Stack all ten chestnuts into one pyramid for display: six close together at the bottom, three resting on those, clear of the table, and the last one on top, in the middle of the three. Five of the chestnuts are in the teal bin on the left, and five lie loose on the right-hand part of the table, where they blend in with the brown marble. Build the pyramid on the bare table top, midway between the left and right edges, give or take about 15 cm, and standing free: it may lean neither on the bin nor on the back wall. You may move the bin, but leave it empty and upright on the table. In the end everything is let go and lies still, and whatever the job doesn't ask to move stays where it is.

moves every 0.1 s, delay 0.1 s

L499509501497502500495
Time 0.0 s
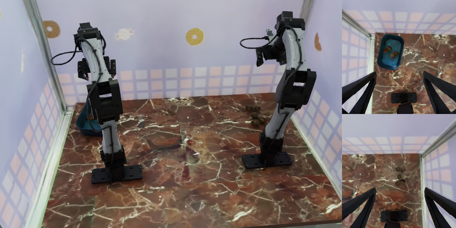C539 R601658533496587549599499511098 L424662508497589545599498512098

L499518502494504501495
L497529506491506501490
L494535510490508502490
L492536514490509502490
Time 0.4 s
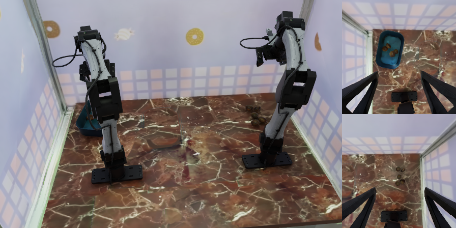C539 R601658533496587549599499511098 L423669509499592538600497509086

L490535515491510502490
L489534517491510503490
L488534516491510503490
L486534515490509503490
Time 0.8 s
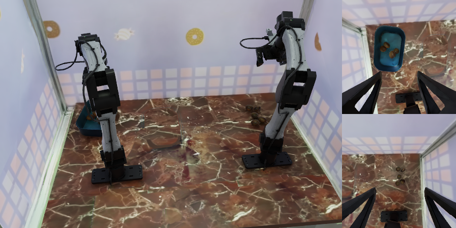C539 R601658533496587549599499511098 L421681515502596528600498501071

L486535513490509503490
L485536510491509503490
L485537506491509503490
L486538501490509502491
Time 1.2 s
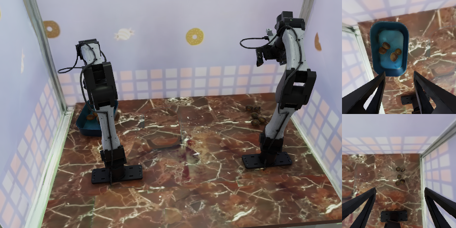C539 R601658533496587549599499511098 L417692519503598518600498493056

L487539499490509502495
L488539498490509502500
L490535498491508503500
L491528498493507502500
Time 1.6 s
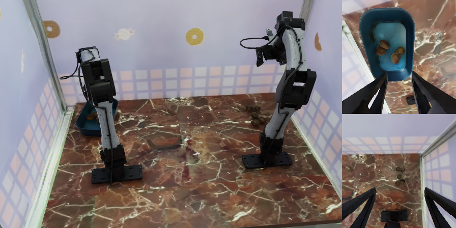C539 R601658533496587549599499511098 L415704519503600508599498486051

L493523497494506502500
L494520498494506502500
L495518498494506502500
L495515499495505501500
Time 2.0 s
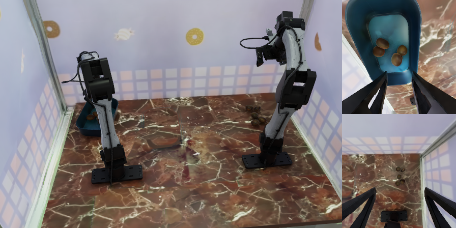C539 R601658533496587549599499511098 L413710519503600501598498482051

L496513499497504501500
L497512500498503501500
L498511499
L498512499
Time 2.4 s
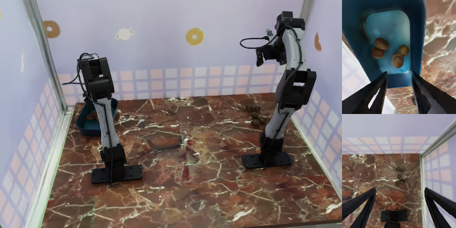C539 R601658533496587549599499511098 L413713519502600500598498480051

L498512499
L499511499
L499509498
L499506498
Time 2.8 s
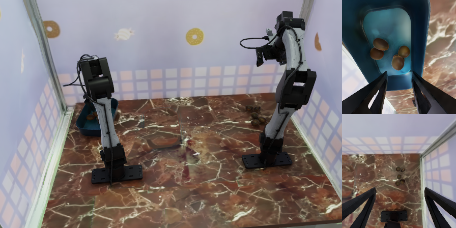C539 R601658533496587549599499511098 L413715519502600499598498480051

L498505499
L498505499
L499505499
L499505499
L499505499
L498505499
L498504499
L499504499
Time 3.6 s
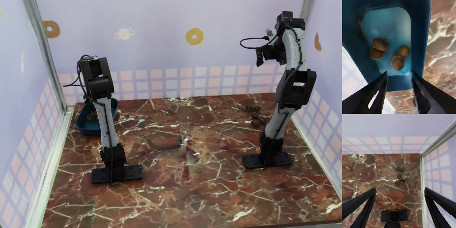C539 R601658533496587549599499511098 L413716519502600499598498480051

L499503499
L499503499
L499503499
L499503499
L499503499
L499503499
L500502500
hold
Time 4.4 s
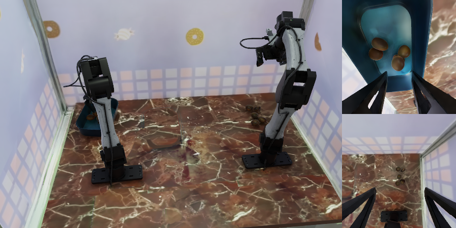C539 R601658533496587549599499511098 L412716519502600498598498478051

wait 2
L498504501
L497508502
L498511501
L499512499
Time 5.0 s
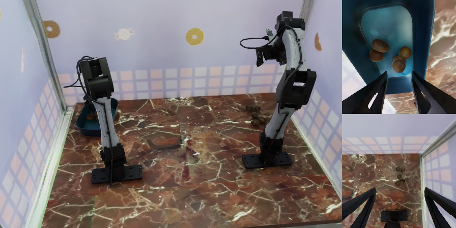C539 R601658533496587549599499511098 L412718519501600499598498478051

L499512499
L499512498
L499508498
L499507498
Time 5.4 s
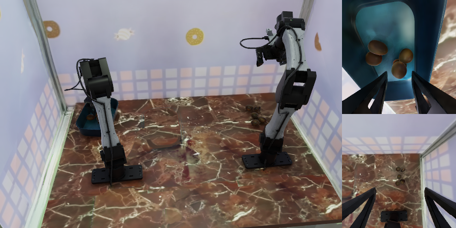C539 R601658533496587549599499511098 L412722519502600498598498478051

L499507499
L499507499
L499508498
L499508499
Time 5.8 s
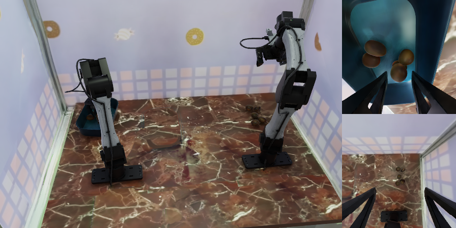C539 R601658533496587549599499511098 L412725519501600499598498478051

L499508499
L499505499
L499502499
hold
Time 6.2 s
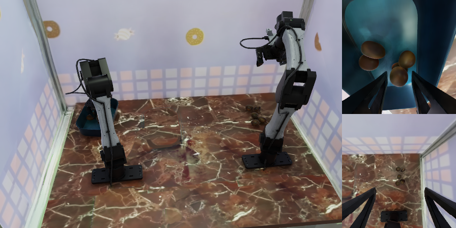C539 R601658533496587549599499511098 L412727519502600498598498478051

hold
L499500499500499500495
L499500499500499500495
L499500499500500500490
L499499500501500500490
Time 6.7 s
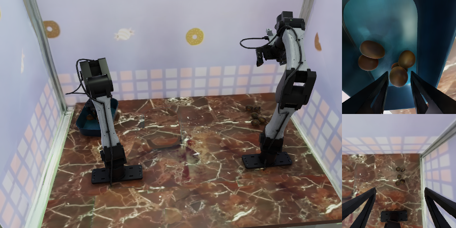C539 R601658533496587549599499511098 L412727519502600498598498478043

L499499500501499500490
L499499500500499500490
L499498500500499500490
L499498500501499500490
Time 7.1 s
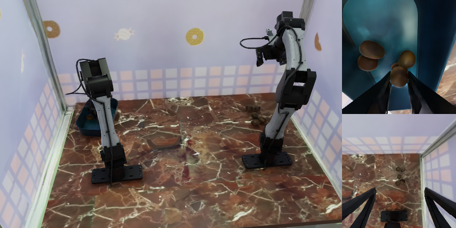C539 R601658533496587549599499511098 L412727519502600498597498478035

L499498500501499500495
L499498500500499500495
R500509499498502500495 L498490503502499501495
R500518499497503501495 L497481506504499502505
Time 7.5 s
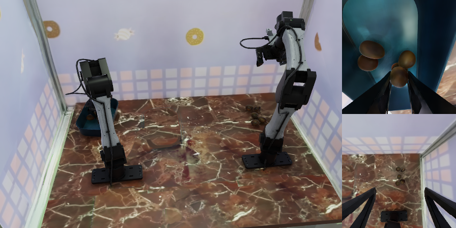C539 R601659533496588548599499511096 L412727519502600498597498478035

R500521498496504501490 L497470507504499502500
R499516498497505501490 L496460508505499502500
R499512497499506501490 L506456515507500502500
R499512497499507500490 L517457519507501503500
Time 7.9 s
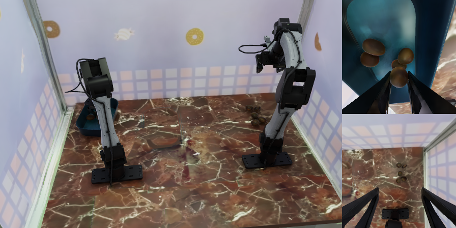C539 R600668532495591541600501509082 L412722519502600497597497478035

R500512495498508500490 L529464521506502502500
R500512495498508500490 L538471522506502502500
R501513496499508500490 L540475520506501501500
R500513496499508500490 L540477517505499501500
